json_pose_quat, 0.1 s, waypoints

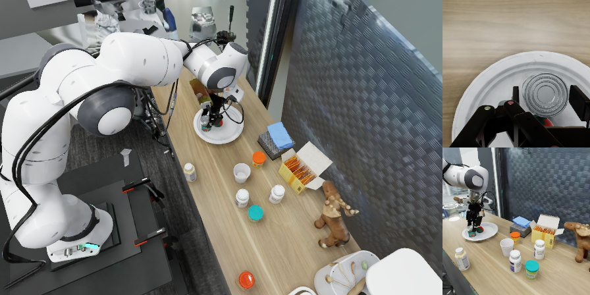R 530 246 51, -38 0 -93, 0 100 0, 60. Camera 355 -364 873, 19 48 -85, 93 -37 0
{"arm": {"position": [0.530, 0.246, 0.051], "rotation": [0.191, 0.002, -0.982, 0.001], "gripper": 0.060}}

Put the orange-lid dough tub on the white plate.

{"arm": {"position": [0.532, 0.242, 0.094], "rotation": [0.186, 0.002, -0.983, -0.002], "gripper": 0.059}}
